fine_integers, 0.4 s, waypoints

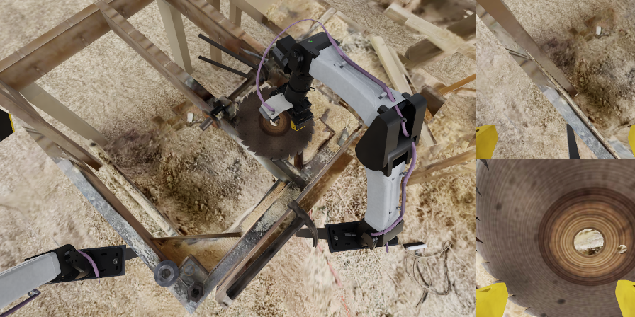R 375 -209 75, -16 3 -99, 88 45 -13, 79. L 282 453 304, 47 3 -88, 2 -100 -2, 94. Camera 55 6 722, 29 -8 -96, -10 -99 5
37540,-20869,7452,-15717,-25459,873,7856,28204,45256,30390,-30244,-224,-7558,9440

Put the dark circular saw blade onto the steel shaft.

36341,-21243,5697,-14453,-25716,1902,7766,28205,45256,30392,-30244,-224,-7559,9440
